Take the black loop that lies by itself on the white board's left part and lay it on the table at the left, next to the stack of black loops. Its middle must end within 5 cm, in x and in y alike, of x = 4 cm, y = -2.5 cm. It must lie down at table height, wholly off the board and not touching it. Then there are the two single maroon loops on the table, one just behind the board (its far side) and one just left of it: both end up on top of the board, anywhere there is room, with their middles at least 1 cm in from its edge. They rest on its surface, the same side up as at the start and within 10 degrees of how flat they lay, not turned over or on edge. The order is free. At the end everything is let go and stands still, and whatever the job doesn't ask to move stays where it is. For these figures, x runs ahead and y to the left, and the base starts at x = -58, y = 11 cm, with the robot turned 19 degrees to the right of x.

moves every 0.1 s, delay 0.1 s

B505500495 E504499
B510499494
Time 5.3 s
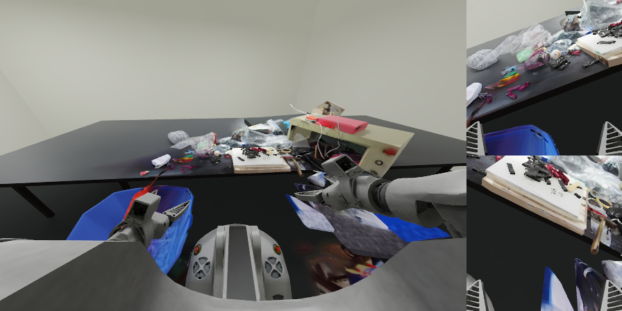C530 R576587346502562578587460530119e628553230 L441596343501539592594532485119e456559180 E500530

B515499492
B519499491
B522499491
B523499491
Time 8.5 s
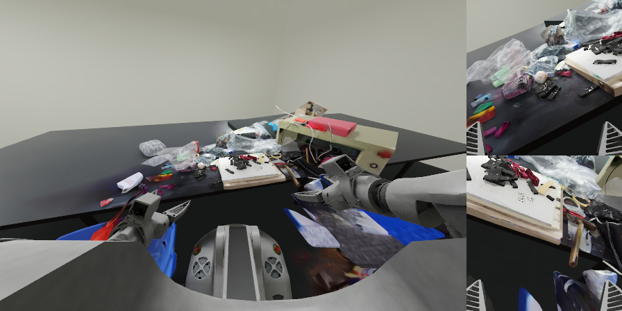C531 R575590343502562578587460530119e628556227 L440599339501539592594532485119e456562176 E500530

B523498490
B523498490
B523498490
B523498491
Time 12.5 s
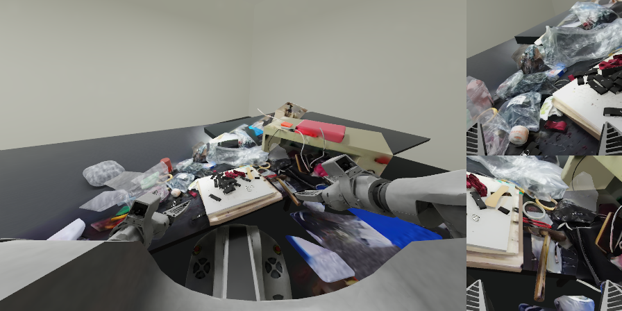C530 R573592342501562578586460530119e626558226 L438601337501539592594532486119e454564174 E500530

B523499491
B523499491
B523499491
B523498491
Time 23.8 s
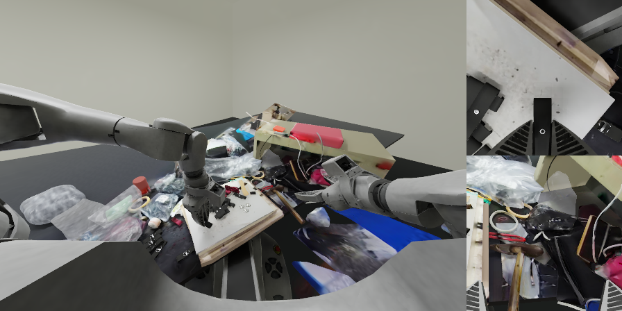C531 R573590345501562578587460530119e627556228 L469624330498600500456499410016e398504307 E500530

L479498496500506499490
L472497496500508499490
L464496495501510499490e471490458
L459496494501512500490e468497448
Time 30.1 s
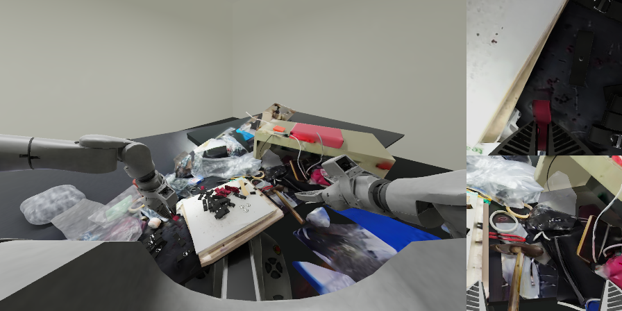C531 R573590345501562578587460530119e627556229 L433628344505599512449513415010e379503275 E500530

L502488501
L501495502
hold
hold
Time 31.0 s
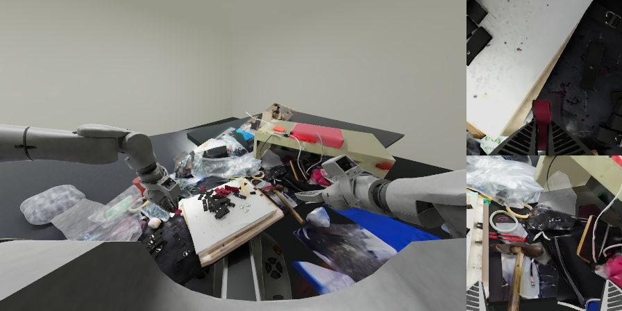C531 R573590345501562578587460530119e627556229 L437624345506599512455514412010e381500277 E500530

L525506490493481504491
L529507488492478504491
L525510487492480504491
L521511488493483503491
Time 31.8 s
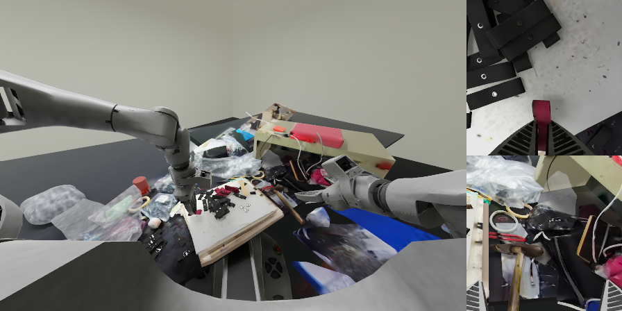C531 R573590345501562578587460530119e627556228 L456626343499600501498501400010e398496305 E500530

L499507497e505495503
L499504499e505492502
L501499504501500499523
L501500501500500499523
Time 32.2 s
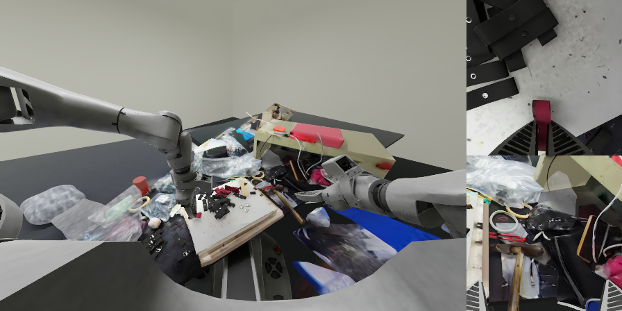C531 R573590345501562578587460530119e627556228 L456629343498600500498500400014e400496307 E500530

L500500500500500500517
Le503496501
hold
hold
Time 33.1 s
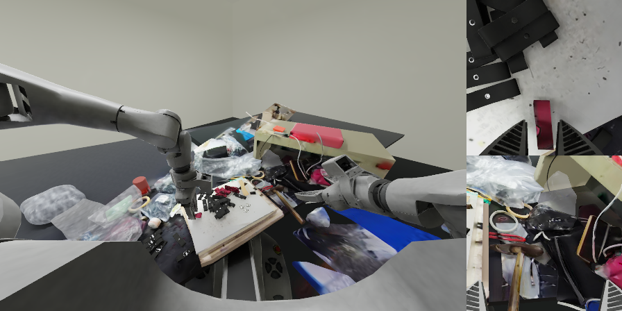C531 R573590345501562578587460530119e627556228 L457626343499600500499500400030e401494306 E500530

L497487513500484500500
L495494519499479501500e509500508
L494499522499477501500e514501513
L495499529500476501500
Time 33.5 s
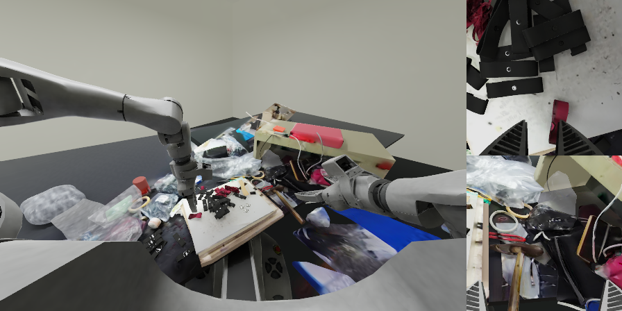C531 R573590345501562578587460530119e627556228 L456622350500600500527500404030e403494308 E500530

L495502527500475501500
L494504526499475502500
L494505525499476502500e522497514
L496503527500476501500e526490513
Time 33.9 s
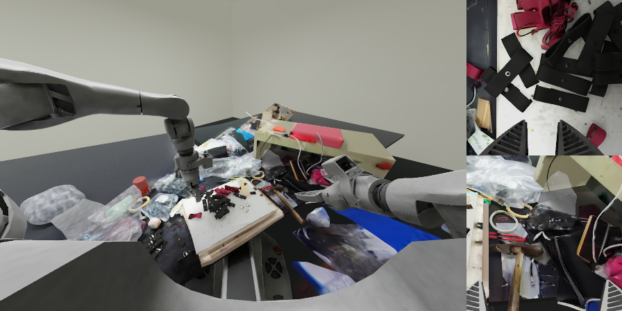C531 R573590345501562578587460530119e627556228 L454624360499600497560498420030e409496313 E500530

L499496535502476500500
L498496536502476501500
L497498533501475501500
L497498532501475501500e530494511
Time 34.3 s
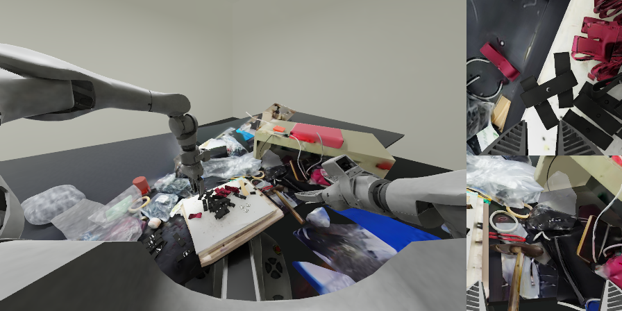C531 R573590345501562578587460530119e627556229 L453623371500600497585498447031e419494318 E500530

L497499533501476501500e531496510
L499498535502476501500
L498502532502476501500
L496509528501477501500
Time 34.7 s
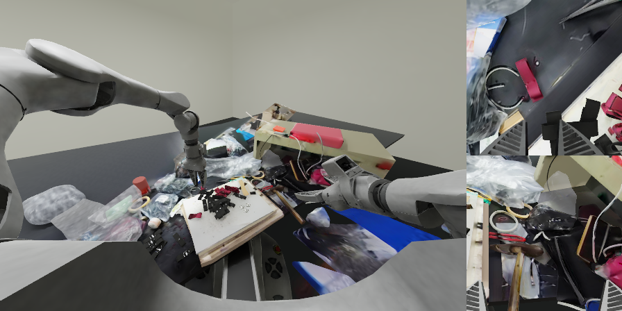C531 R573590345501562578587460530119e627556229 L453623381501600498597498476031e429494322 E500530

L496515524500477501500
L497520518500482501500
L497522514500488501500
L498520509500495501500e502525506
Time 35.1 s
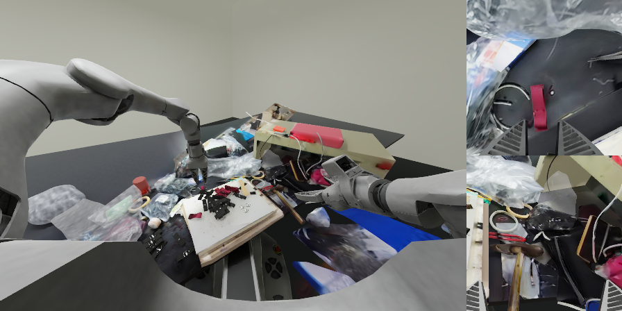C531 R573590345501562578587460530119e627556229 L452628390501600499600499505031e435501326 E500530

L498519505
L496512500
L499505498
hold
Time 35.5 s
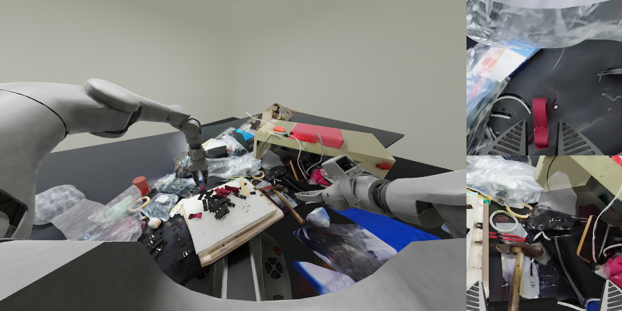C531 R573590345501562578587460530119e627556229 L451633393501600499600499508031e437508327 E500530

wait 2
L500506500499498500500
L499512501499496500500
L499516500500497500500
L499517501500497500500e495515501
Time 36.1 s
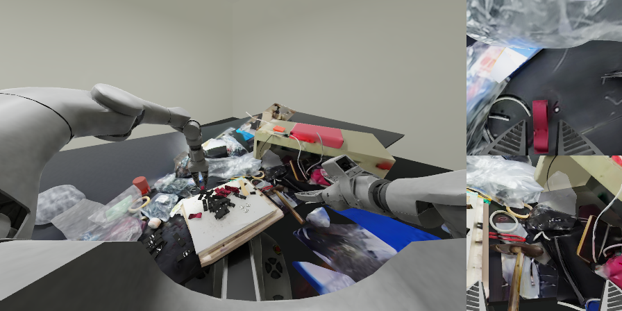C531 R573590345501562578587460530119e627556229 L451637393501600499599499511031e437511328 E500530

L499513500e494515501
L495514496
L495510497
L496509497
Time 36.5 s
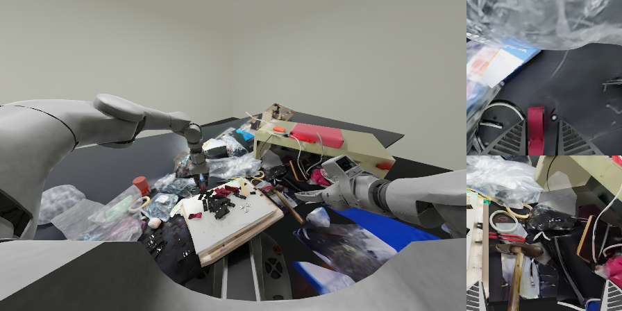C531 R573590345501562578587460530119e627556228 L452639395502600500599498513031e436514328 E500530

L496509495499501501477
L496508494499501501477
L497508494499500501493
L496506496499500501505e498507501
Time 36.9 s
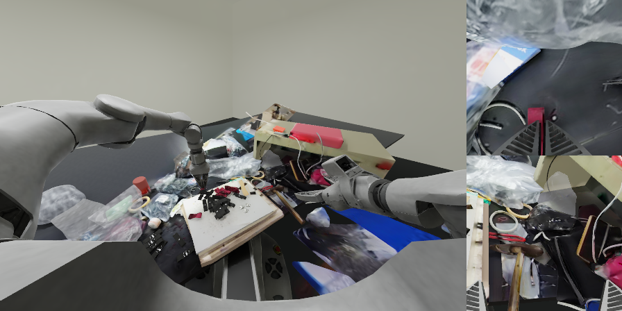C531 R575591344502562578587460530119e627557227 L454640394502600500599498512004e437515327 E500530

L496504496
L496505495
L496504496
L497497496499500501495
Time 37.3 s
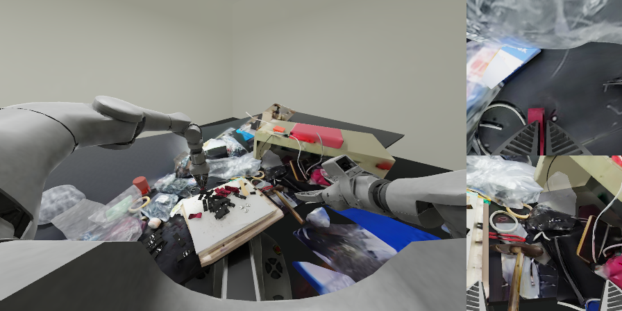C531 R575591344502562578587460530119e627557227 L454640394502600500599498512005e436515327 E500530

L497490496499500501495
L498477499
L498468501
L497466502
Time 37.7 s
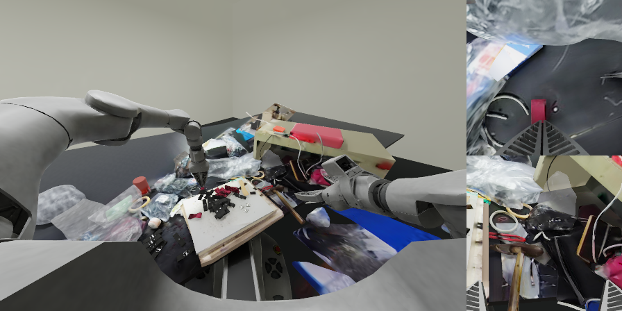C531 R575591344502562578587460530119e627557227 L454633392501600499599499512000e434511326 E500530

L497468501
L499475501
L497487497
L498497496
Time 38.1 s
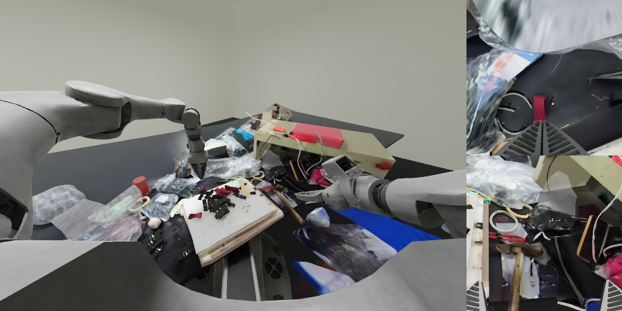C531 R575591344502562578587460530119e627557227 L453623392501600500599499511000e430507325 E500530

L499498500
L500498501
hold
hold
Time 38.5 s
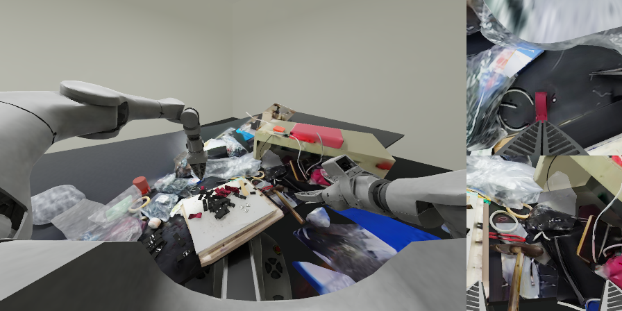C531 R575591344502562578587460530119e627557227 L453623392501600500599499511000e428507324 E500530

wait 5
L500507499500500500514
L500515497500500500510
L500524494500500500522
L500529493499500500515e503506502
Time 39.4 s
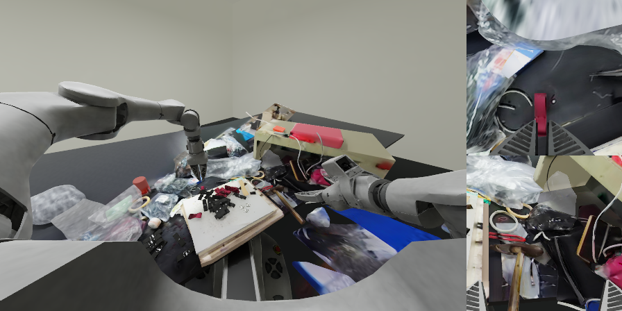C531 R575591344502562578587460530119e627557227 L453627392501600501599499511016e428508324 E500530

L500525493499500500515e507504503
L502514499501500500509
L501506501501501500505
L499503500
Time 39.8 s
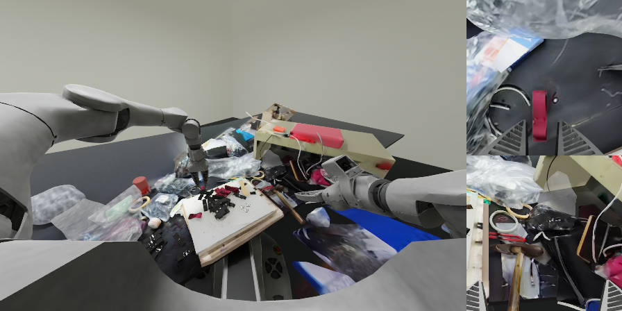C531 R575591344502562578587460530119e627557227 L454634390501600500599499512031e428509325 E500530

L499502499
L499502498
L499502498
L499502499
L499502499
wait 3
L500507500
L500513500
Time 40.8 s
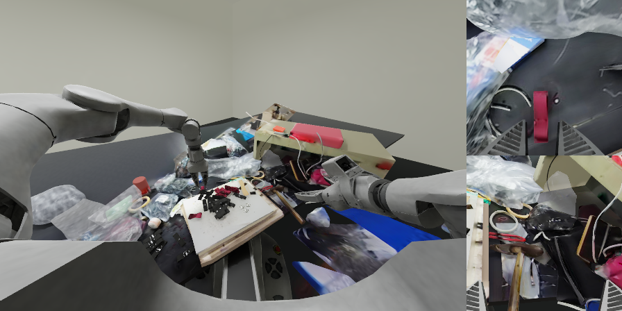C531 R575591344502562578587460530119e627557227 L453634390501600500599499511031e428510325 E500530

L500516500
L500516501
L501513501
L501510501
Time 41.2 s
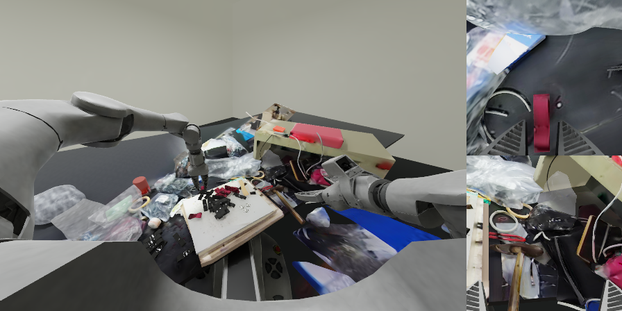C531 R575591344502562578587460530119e627557227 L453640390501600500599499511031e429513325 E500530

L501506501
L501504501
L500502502500499500476
L500501502500499500476
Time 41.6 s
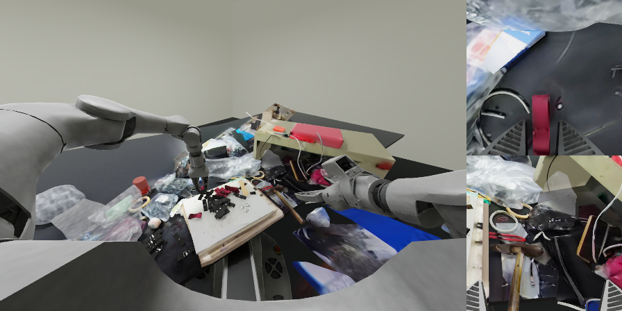C531 R575591344502562578587460530119e627557227 L453643390501600500599499511015e430514326 E500530

L501500501500500500493
L502500500
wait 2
L501493500500500500491
L501486500500499500491
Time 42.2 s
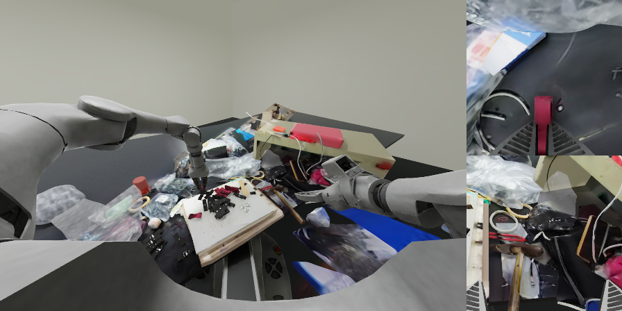C531 R575591344502562578587460530119e627557227 L453642389501600499599499511009e430514326 E500530

L500474502500499500491
L499467503
L499465502
L499467502
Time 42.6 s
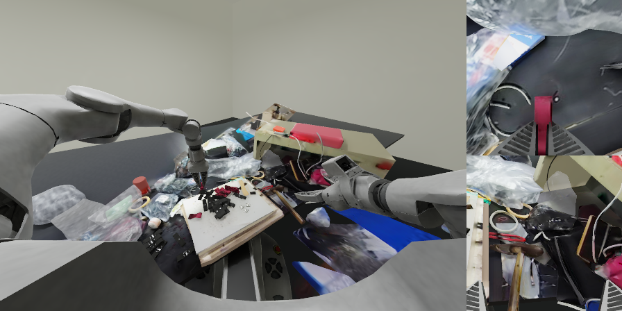C531 R575591344502562578587460530119e627557227 L453631389501600499599499512009e428509325 E500530

L499475502
L499482502
L500491501
L499500498
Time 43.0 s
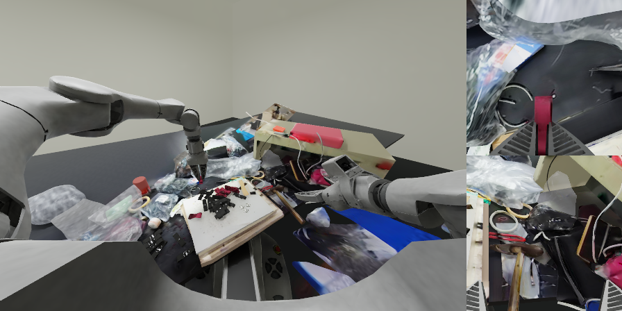C531 R575591344502562578587460530119e627557227 L453623390501600500599499512009e426505323 E500530

hold
hold
hold
L499500492500501500491
L498500484
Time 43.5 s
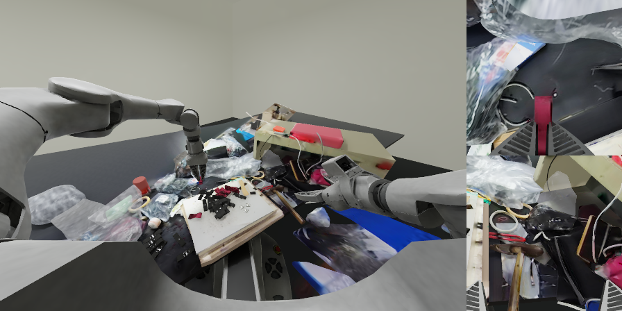C531 R575591344502562578587460530119e627557227 L454624388501600499599499511009e423505322 E500530

L494499475501502500491
L492499467501503500491e473477482
L492498457501504500491e471475477
L494491456502505500491
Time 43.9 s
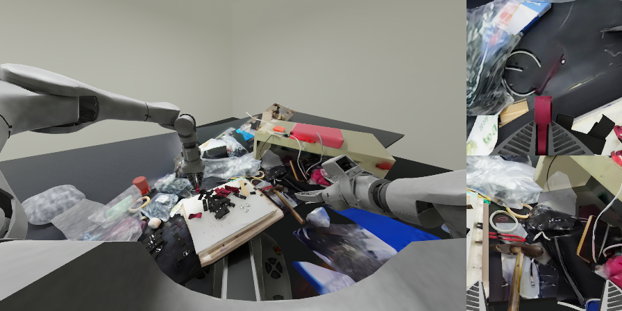C531 R575591344502562578587460530119e627557227 L451625373500600498600500506009e413500315 E500530

L495496457501504499491
L494502461501503500492
L495509475e490491488
L498514488e501491498
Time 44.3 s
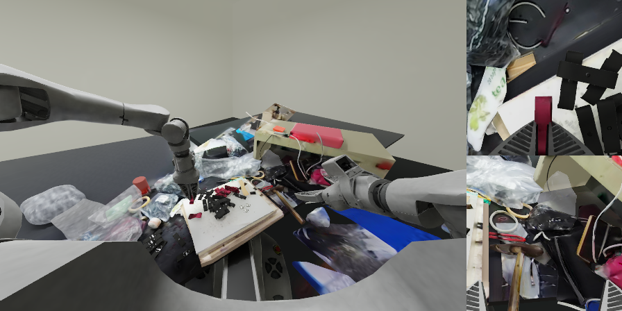C531 R575591344502562578587460530119e627557227 L449626357500600498600500501009e403496308 E500530

L501507502
L501506503
L499506502
L499505501e511489504
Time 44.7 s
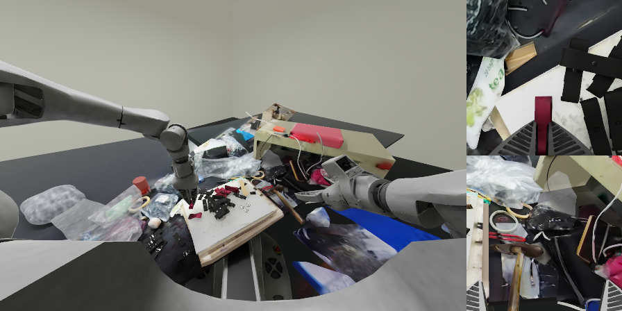C531 R575591344502562578587460530119e627557227 L449630355501600499600499501009e405494308 E500530

L499503502500500500524e513486504
L500497507502500500524
L500498504501500500518
L500499502e503496501
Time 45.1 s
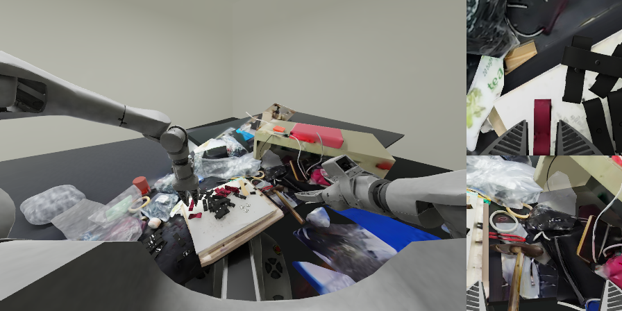C531 R575591344502562578587460530119e627557227 L449631355501600499600499501031e407492309 E500530

L500499502
L500499503
hold
hold
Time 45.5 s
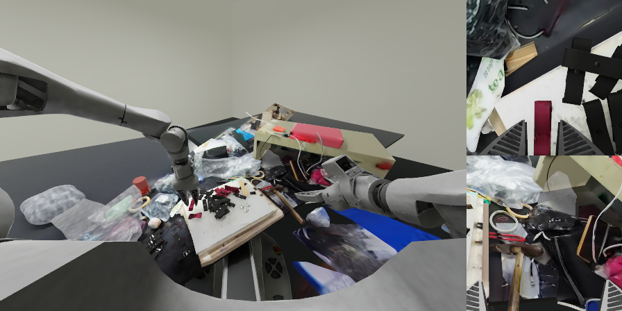C531 R575591344502562578587460530119e627557227 L449631356501600499600499501031e408491308 E500530

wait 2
L500491500
L500481500
L499470499
L499464500
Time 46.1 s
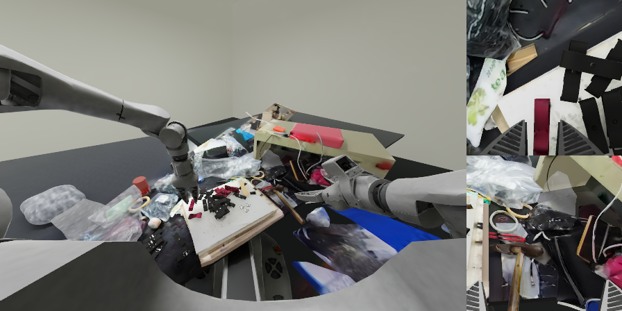C531 R575591344502562578587460530119e627557227 L449624356501600499600499501031e408487307 E500530

L499469501e508474490
L500477501e512475493
L501485504
L500494503
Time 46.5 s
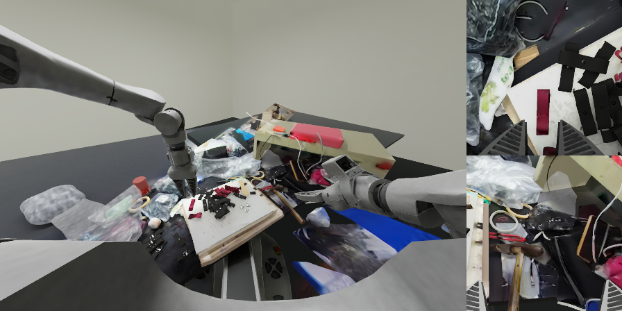C531 R575591344502562578587460530119e627557227 L449615356501600500600499501031e409481304 E500530

hold
hold
hold
hold
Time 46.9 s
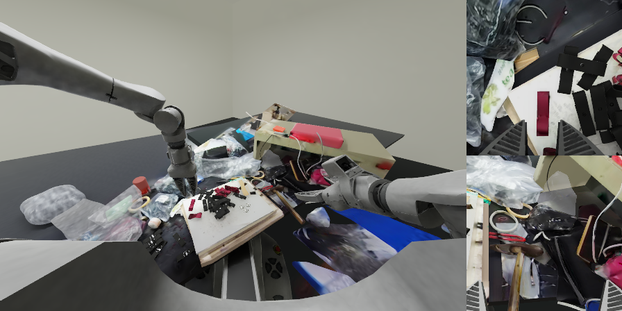C531 R575591344502562578587460530119e627557227 L449615356501600500600499501031e410480303 E500530

hold
hold
hold
hold
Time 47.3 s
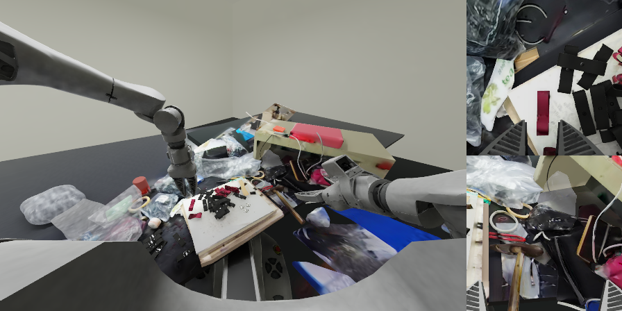C531 R575591344502562578587460530119e627557227 L449615356501600500600499501031e410480303 E500530

hold
hold
hold
hold
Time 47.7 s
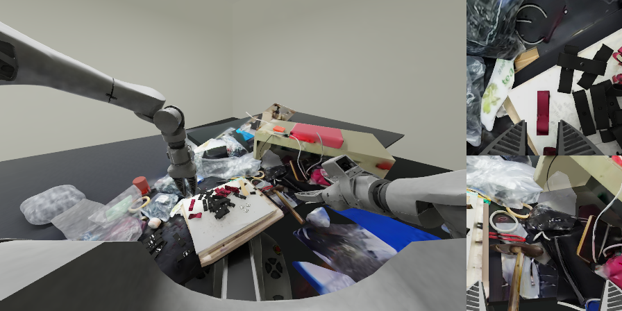C531 R575591344502562578587460530119e627557227 L449615356501600499600499501031e410480303 E500530

done
